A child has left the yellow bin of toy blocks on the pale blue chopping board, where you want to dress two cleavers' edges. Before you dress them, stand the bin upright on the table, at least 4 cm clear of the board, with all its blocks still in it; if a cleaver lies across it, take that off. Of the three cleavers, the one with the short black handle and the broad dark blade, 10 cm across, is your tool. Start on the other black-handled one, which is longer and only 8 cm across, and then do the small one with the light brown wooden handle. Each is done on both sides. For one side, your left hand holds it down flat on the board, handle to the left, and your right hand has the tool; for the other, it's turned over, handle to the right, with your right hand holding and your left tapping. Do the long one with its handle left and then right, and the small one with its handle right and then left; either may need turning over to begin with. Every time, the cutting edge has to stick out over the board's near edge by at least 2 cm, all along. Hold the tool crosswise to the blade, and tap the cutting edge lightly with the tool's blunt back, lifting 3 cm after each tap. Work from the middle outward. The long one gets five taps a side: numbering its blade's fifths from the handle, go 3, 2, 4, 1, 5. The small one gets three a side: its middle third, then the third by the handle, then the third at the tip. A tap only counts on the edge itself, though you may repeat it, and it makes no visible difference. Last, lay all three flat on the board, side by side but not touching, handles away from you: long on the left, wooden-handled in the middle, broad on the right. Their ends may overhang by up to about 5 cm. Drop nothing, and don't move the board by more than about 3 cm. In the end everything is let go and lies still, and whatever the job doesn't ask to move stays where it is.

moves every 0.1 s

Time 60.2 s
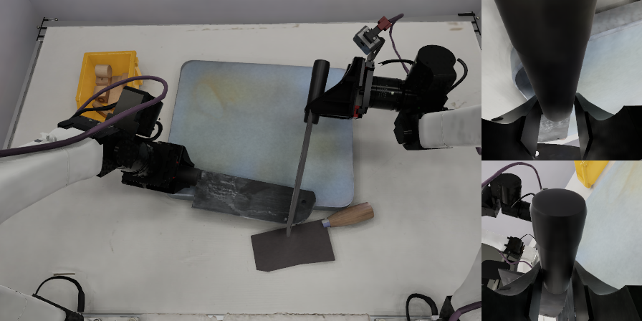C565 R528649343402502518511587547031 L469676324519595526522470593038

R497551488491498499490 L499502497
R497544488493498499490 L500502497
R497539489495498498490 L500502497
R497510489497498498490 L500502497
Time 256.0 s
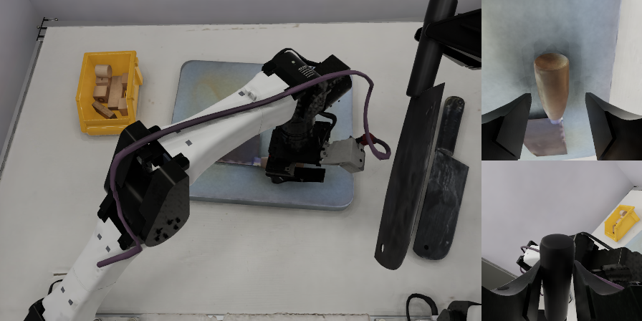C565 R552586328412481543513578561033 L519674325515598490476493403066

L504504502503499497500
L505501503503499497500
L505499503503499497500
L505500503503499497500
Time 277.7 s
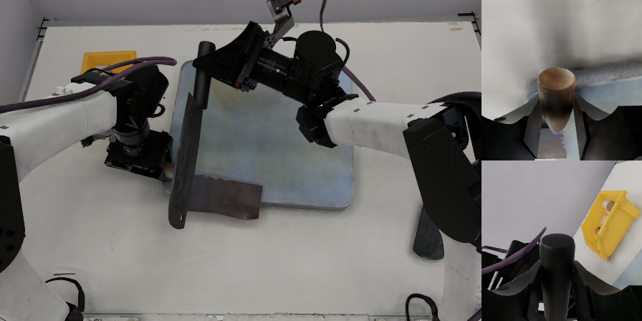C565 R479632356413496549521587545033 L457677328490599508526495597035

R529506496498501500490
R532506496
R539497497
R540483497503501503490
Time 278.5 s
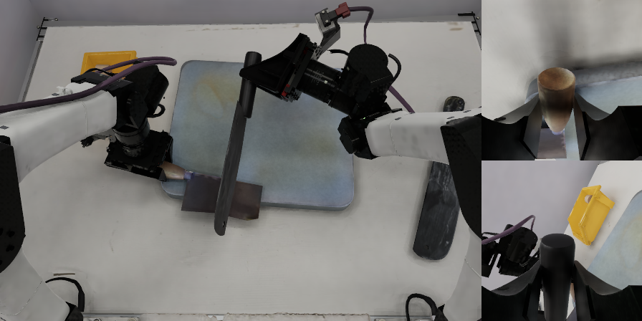C565 R499637354415498553524588541033 L457677328490599508526495597035

R520501494
R507507496
R500517496
R499529497
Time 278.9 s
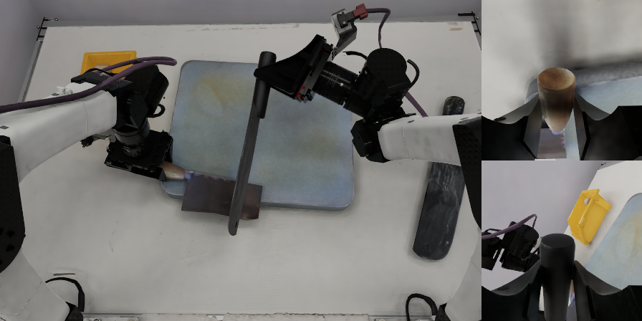C565 R505636353415495553523586545033 L457677328490599508526495597035

R499539499497498500490
R499547500495499500490
R499546500494499499490
R499540499495500500490
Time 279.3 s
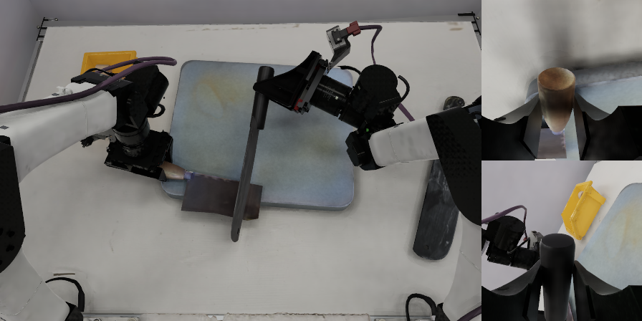C565 R505646353415495552522587545033 L457677328490599508526495597035

R499534500496500500490
R500532499497500500490
R500528500
R500525500
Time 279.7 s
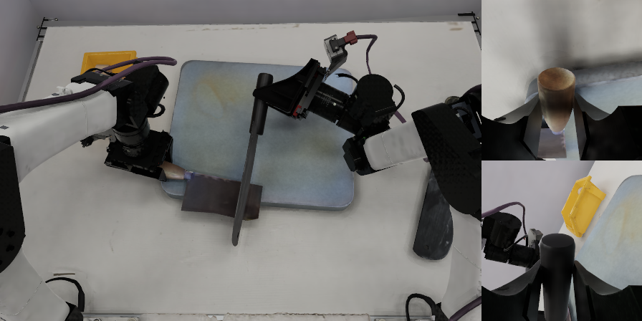C565 R505649352414493551518589543033 L457677328490599508526495597035

R500500500499501497490
R500476501499501496490
R501459501499501496490
R501444501499501497490
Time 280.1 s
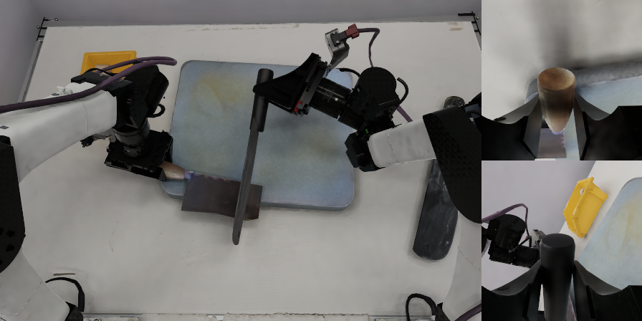C565 R505643352414494551520588543033 L457677328490599508526495597035

R501456502
R499481504497501498490
R498503507494501497490
R498514507492501496490
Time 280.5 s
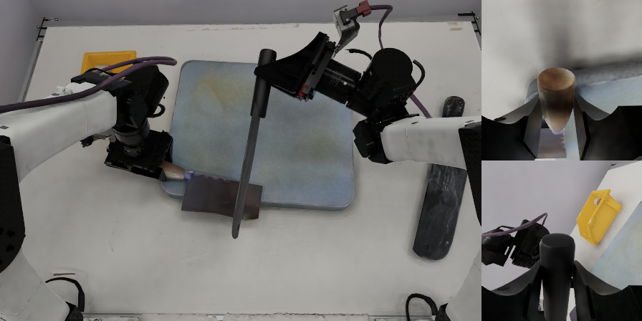C565 R505632351414492551519587546033 L457677328490599508526495597035

R498512507494501497490
R498509507496501497490
R498506507497501498490
R499504506
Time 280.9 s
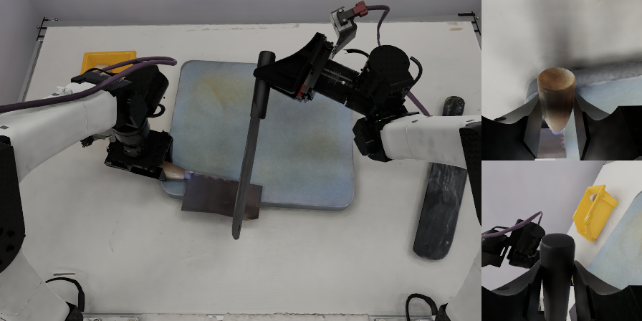C565 R505633352414495551521588543033 L457677328490599508526495597035

R500504505
R500505503
R500505502
R500503502
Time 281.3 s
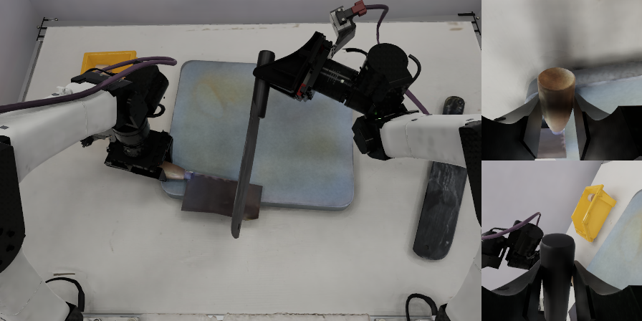C565 R505634353414497551522588542033 L457677328490599508526495597035

R500501502
R500499501
hold
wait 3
R511492507500500497490
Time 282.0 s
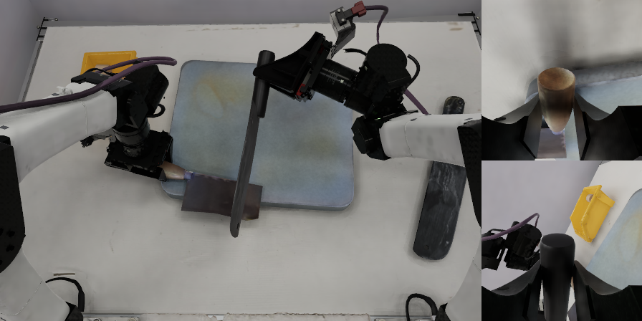C565 R505635353415497552522588541033 L457677328490599508526495597035

R522486515500500493490
R528481518500500490490
R537481522500500488490
R538482520500499488490
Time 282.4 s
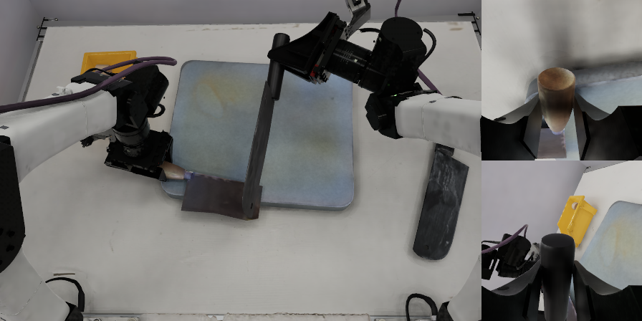C565 R514633363417505556532586539033 L457677328490599508526495597035

R533483515499497489490
R531489513499495489490
R530497513497494489490
R529503513497494489490
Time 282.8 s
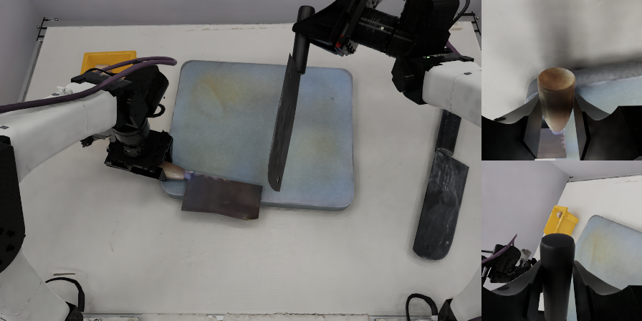C565 R524627372420511558541581541033 L457677328490599508526495597035

R529514515495494489490
R529528515492494488490
R527534513491494489490
R527538510491494489490
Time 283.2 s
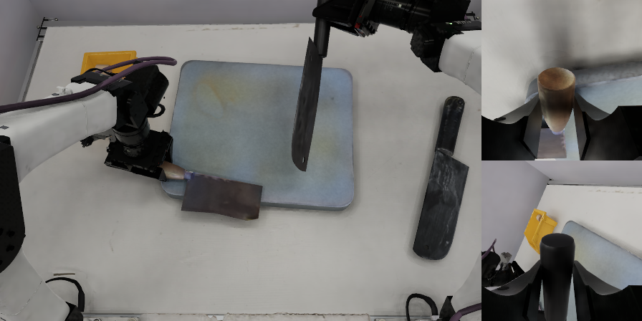C565 R535631383423521560551576539033 L457677328490599508526495597035

R526538506492494489490
R523536504493493489490
R515535498493496487490
R506535493492500485490
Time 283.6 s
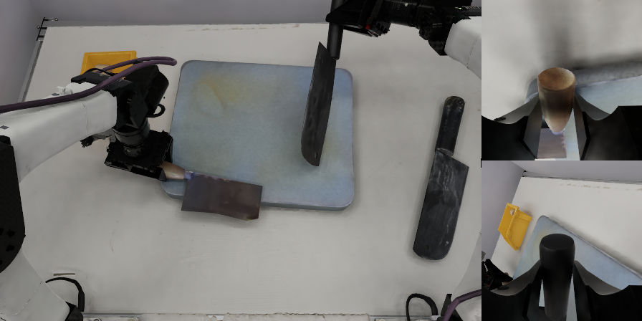C565 R543641388427533560561571535033 L457677328490599508526495597035

R501534489491503482490
R500531491491505480490
R498528493493505476490
R498528494494505474490
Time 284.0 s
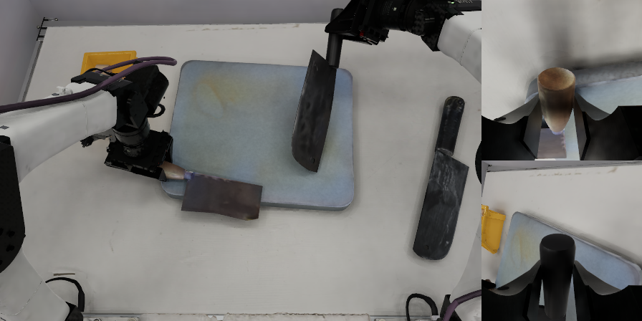C565 R543648389440550563575562522033 L457677328490599508526495597035

R501531494493505473490
R505535493491505472490
R508540492489504471490
R510543491487504470490
